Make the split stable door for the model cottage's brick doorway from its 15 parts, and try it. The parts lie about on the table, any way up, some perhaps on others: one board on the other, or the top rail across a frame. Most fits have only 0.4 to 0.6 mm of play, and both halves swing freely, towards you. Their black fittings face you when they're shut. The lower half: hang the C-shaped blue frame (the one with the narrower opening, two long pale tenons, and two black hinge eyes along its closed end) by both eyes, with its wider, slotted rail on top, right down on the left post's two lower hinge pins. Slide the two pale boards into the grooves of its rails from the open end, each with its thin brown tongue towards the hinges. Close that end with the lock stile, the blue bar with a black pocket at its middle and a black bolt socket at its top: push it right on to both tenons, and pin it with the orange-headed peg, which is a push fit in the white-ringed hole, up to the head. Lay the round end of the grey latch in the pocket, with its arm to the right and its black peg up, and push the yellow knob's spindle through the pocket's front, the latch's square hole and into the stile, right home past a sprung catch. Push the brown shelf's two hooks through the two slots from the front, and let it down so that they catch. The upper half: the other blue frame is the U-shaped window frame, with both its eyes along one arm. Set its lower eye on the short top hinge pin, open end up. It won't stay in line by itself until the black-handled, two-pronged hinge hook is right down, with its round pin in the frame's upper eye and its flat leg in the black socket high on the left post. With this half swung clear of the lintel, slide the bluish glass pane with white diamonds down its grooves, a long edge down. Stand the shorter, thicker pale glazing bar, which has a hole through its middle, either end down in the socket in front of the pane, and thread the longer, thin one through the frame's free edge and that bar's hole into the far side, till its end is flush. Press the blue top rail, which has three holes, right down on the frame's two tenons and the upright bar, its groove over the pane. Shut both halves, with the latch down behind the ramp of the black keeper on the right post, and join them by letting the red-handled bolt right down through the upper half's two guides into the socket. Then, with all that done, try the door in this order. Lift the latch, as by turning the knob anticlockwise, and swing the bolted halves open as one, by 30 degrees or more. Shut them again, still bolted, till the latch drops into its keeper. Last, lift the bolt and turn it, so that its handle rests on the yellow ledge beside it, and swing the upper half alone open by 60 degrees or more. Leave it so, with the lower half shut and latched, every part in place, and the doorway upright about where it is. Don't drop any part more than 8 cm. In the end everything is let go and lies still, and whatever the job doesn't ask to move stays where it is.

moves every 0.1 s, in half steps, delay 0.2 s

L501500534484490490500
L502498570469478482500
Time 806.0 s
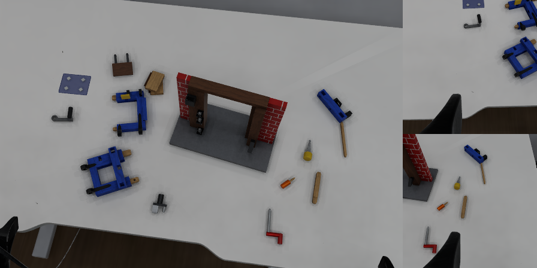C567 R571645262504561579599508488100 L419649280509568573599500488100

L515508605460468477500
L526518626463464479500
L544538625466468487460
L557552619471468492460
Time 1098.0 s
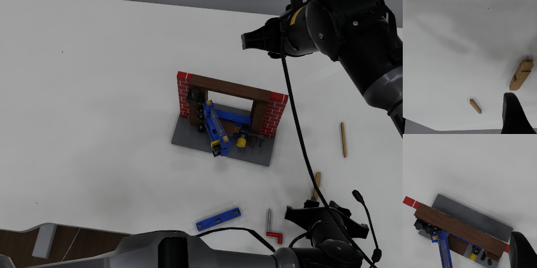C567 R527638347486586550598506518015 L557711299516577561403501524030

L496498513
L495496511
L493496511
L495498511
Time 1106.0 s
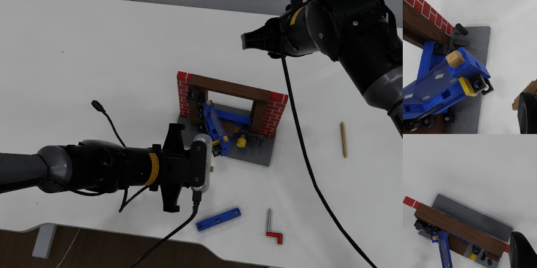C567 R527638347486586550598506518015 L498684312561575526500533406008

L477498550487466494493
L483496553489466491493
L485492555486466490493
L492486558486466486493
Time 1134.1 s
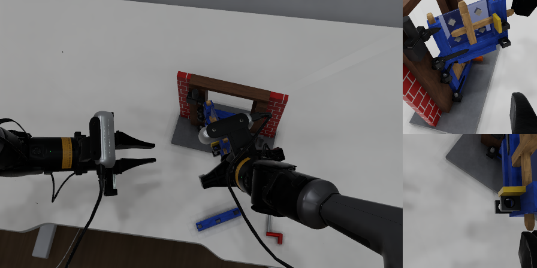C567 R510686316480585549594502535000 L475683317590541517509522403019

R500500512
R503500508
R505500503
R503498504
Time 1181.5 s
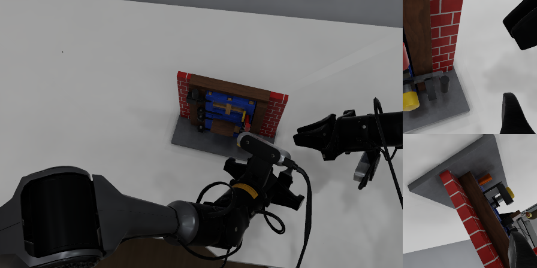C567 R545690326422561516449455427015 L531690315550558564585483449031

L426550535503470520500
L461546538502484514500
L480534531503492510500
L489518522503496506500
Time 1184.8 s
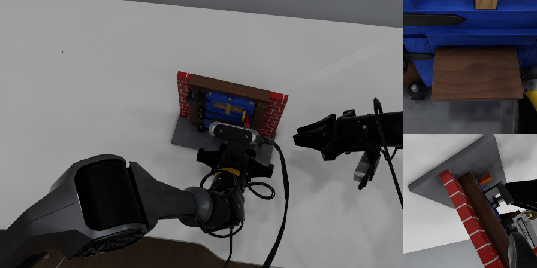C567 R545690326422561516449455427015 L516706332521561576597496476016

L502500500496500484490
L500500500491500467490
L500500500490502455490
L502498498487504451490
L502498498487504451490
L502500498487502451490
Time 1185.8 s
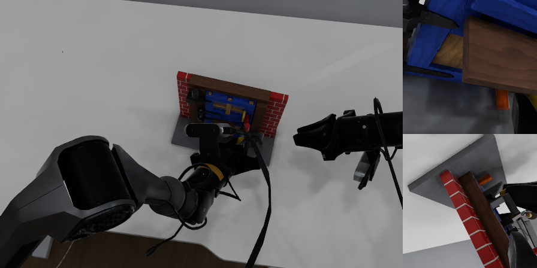C567 R545690326422561516449455427015 L517706332547555569585452480017

hold
hold
hold
L491500491502514500490
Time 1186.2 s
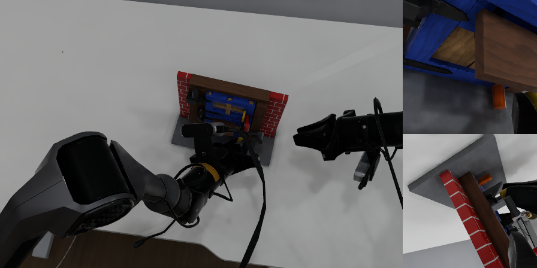C567 R545690326422561516449455427015 L517707332551553568582446481017

L483500482500528500490
L480498474500538500490
L478498471500542500490
L476500471500542502490
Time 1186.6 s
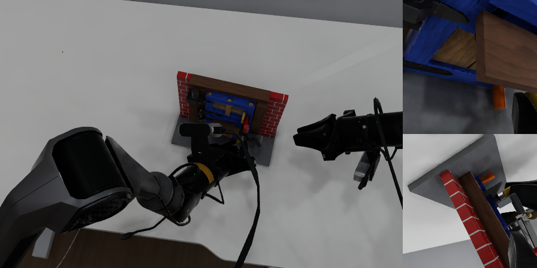C567 R545690326422561516449455427015 L515707330559552561578445471017

L474500471500542502490
L472500474500542502490
L470500474500542502490
L468500476500542502490
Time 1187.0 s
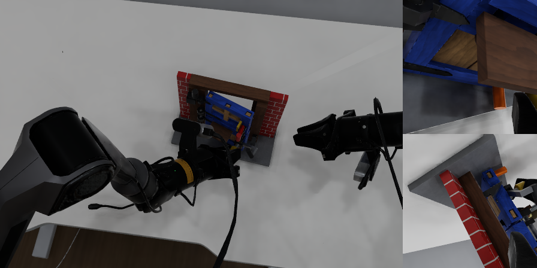C567 R545690326422561516449455427015 L512707326572552545569445453016

L467500478500542502490
L471500482500534502490
L476500487502528502490
L483500494500514502490
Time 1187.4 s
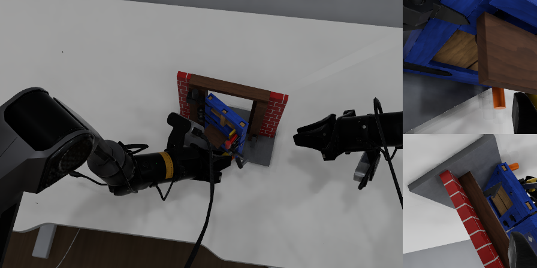C567 R545690326422561516449455427015 L508707323581552527556445438016

L492500497500506502490
L496500501
hold
L496498503
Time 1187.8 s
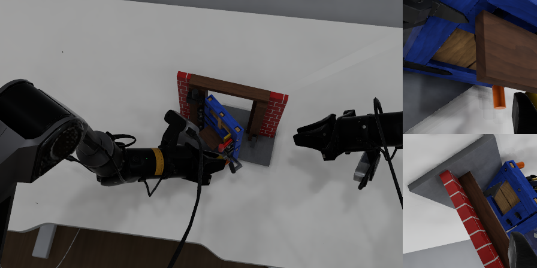C567 R545690326422561516449455427015 L506707322582552521552446434016

L496500503
L496500503
hold
L509500507500484500490
L522500513500470500490
L529500520500458498490
L531500522502454498490
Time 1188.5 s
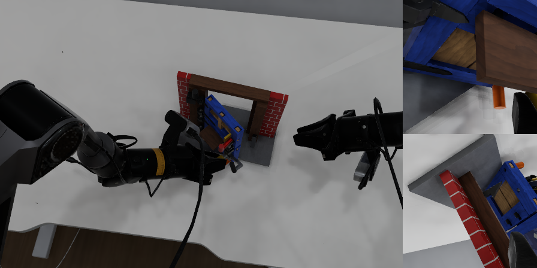C567 R545690326422561516449455427015 L507707323581553526556446438016

L530500526502454500490
L530498530502454500490
L529500532502454500490
L527500533502454498490
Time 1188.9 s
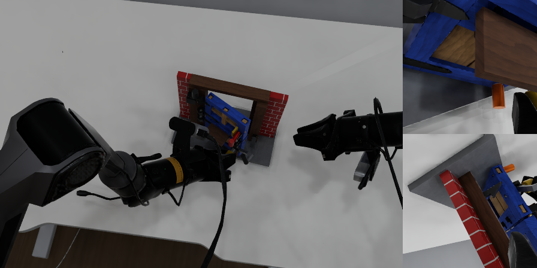C567 R545690326422561516449455427015 L511707325573553543569446452016

L520500529502460498490
L516500526502468500490
L511500521502474500490
L509500519502480500490
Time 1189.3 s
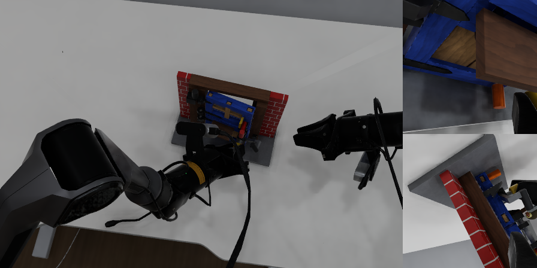C567 R545690326422561516449455427015 L515706330559553561578445471016

L506500515502484500490
L506500513504488499490
L503500510508492517490
L501498508513496533490
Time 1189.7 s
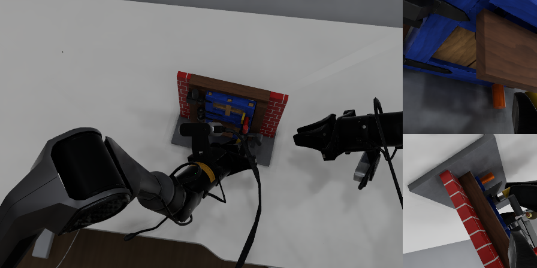C567 R545690326422561516449455427015 L516706331554553565581445478016

L501500506514498544490
L498500502513498549490
L498500502513498551490
L499498504513498551490
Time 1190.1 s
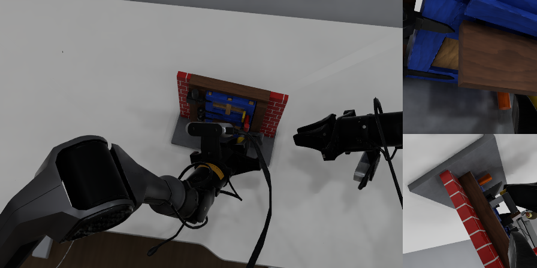C567 R545690326422561516449455427015 L517706332543557570589461477016

L499498504512498545490
L499500504511498537490
L499500504509498523490
L499500504508498513490
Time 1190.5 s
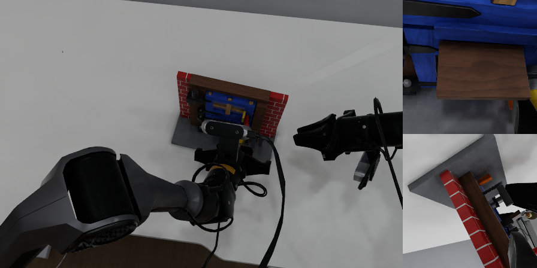C567 R545690326422561516449455427015 L517706332526563573596489476016

L499500504505498505490
hold
hold
hold
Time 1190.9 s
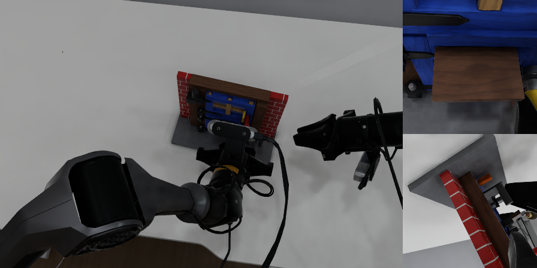C567 R545690326422561516449455427015 L517706332523563574597493475016

hold
hold
hold
hold
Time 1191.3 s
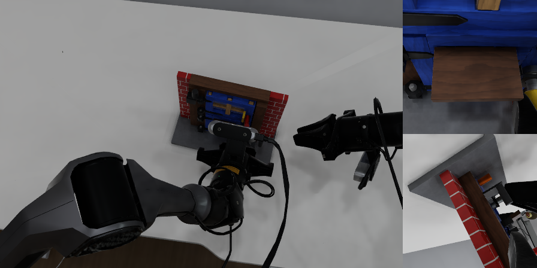C567 R545690326422561516449455427015 L517706332522563575597494476016

hold
L498498502502500500514
L500498502500500500512
L500498500500500500508
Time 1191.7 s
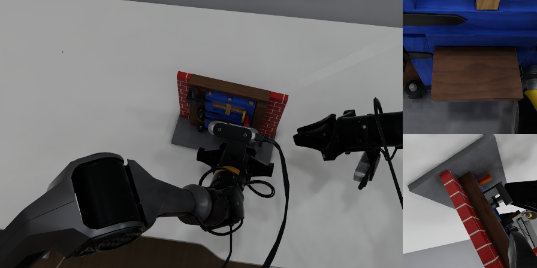C567 R545690326422561516449455427015 L517706332522562575597495476019

hold
L502498498
L502498498
L500488484
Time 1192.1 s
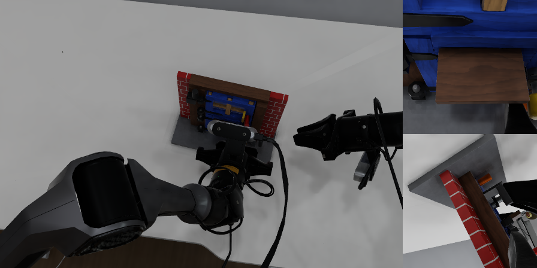C567 R545690326422561516449455427015 L516706332522562575597495476027

L496476470
L490468459
L488466455
L488478469
L492488483
L493496493
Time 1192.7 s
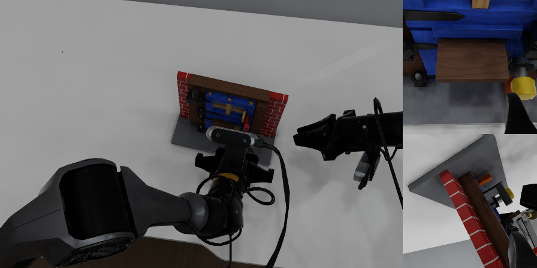C567 R545690326422561516449455427015 L516701326522562575597494476027

L493498495
L493500495
L493500495
L495498497
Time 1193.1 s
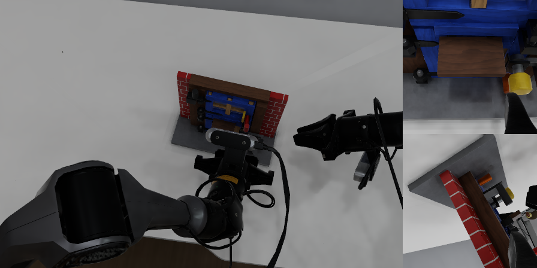C567 R545690326422561516449455427015 L515701326522562575597494476027

hold
hold
hold
hold
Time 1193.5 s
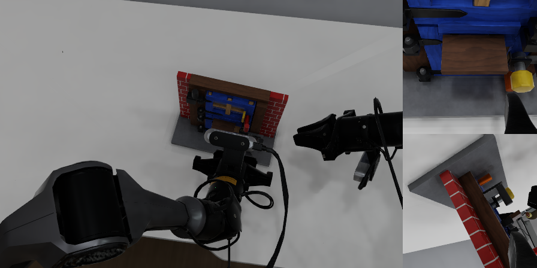C567 R545690326422561516449455427015 L515700326522562575597495476027

hold
L537486493496510482500
L575470486493520467500
L611452468485530450500
L631442456478538442500
L630436433464544446500
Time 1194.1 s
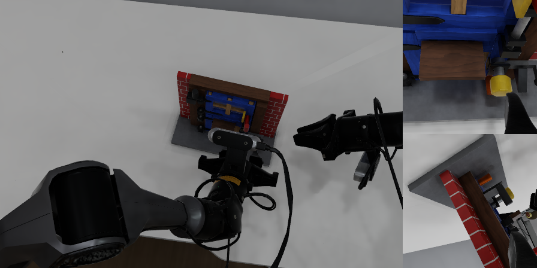C567 R545690326422561516449455427015 L520698324532561573595485471027

L622432418455548456500
L583436402444550477500
L550438394439550498500
L516446397438548519500
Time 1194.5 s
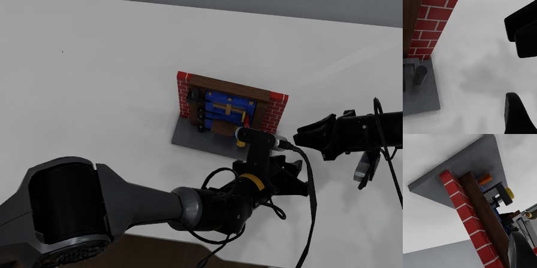C567 R545690326422561516449455427015 L542688312566560545575450456027

L496452402442546532500
L464474457457524550500
L434494507475504566500
L410500567496476571500
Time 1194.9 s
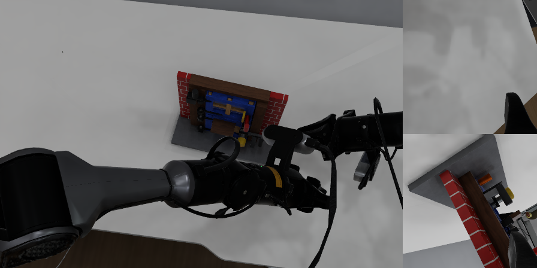C567 R545690326422561516449455427015 L544680296564577505570445455027

L397502603512460571500
L394494622523446563500
L396480625532442554500
L411472613532444542500
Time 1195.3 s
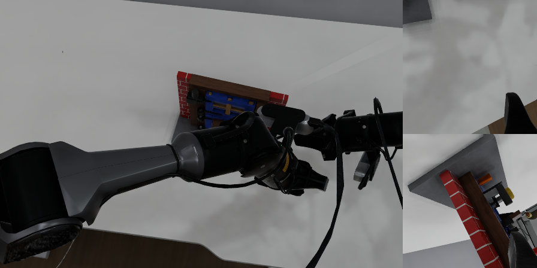C567 R545690326422561516449455427015 L533677305535593511589471464027

L423470600531450532500
L449498572521466519500
L469526553512480512500
L484530532505490507500
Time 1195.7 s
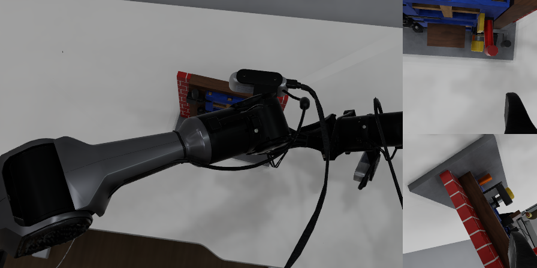C567 R545690326422561516449455427015 L519672323507594534599496489027

L493522519503494504500
L494510513
L493506511
L493506511
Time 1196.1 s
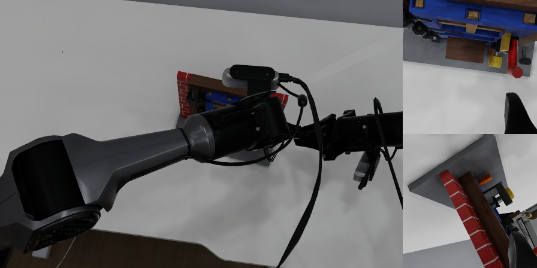C567 R545690326422561516449455427015 L518675325505593535600498491027

L493506511
L493506509
L495504505
hold
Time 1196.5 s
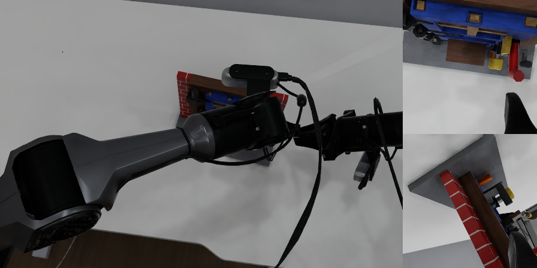C567 R545690326422561516449455427015 L518676326504593536600499492027

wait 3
L499512504500506502500
L497524510500512502500
L498536512500514502500
L502540514500514502500
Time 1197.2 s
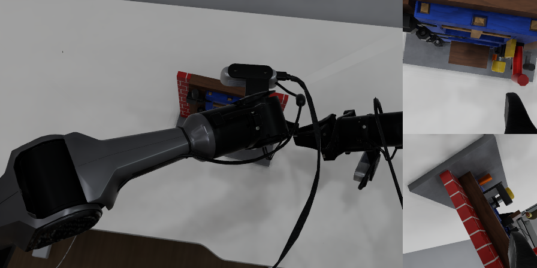C567 R545690326422561516449455427015 L517677327504593536600499493027

L504538514500510500500
L506534513502506500500
L505520507
L505510503
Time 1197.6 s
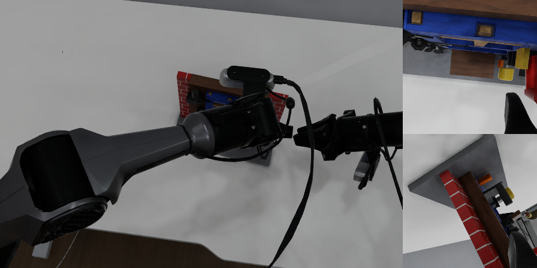C567 R545690326422561516449455427015 L517684329504593536599500488027

L504502499500504498473
L504502499500502498473
L502502500500502498488
L502500500500502498493
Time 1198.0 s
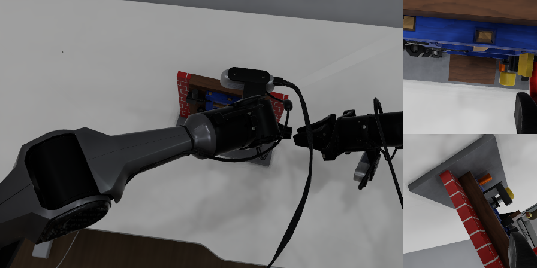C567 R545690326422561516449455427015 L517685330504593536599500487008

L502500498500502500493
L502500498500502500493
hold
hold
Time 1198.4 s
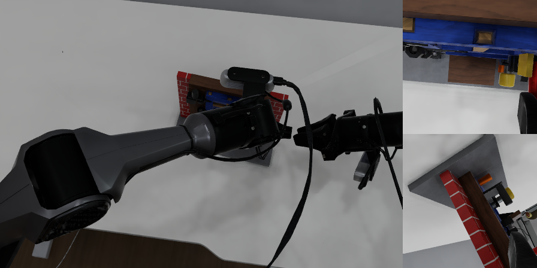C567 R545690326422561516449455427015 L517685330505593536599500487008

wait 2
L502494498500500500507
L501484496
L501478496
L499472496
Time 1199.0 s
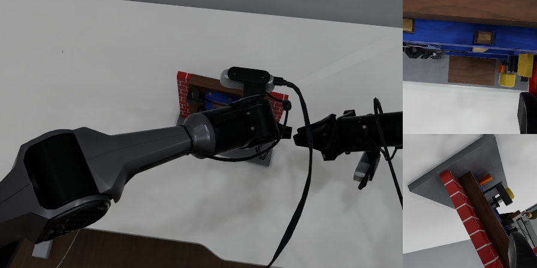C567 R545690326422561516449455427015 L517685330505593536599500486008

L501470496
L503470495
L504474497
L502478498
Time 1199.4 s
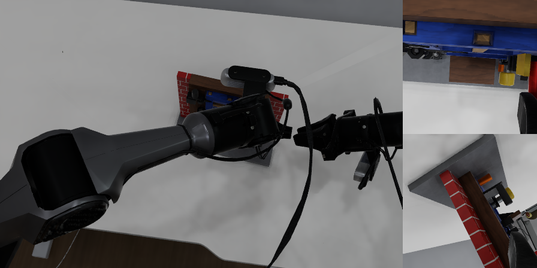C567 R545690326422561516449455427015 L517684330505593537599501485009

L504480497
L504482497
L504482497
L504482497
L502484500
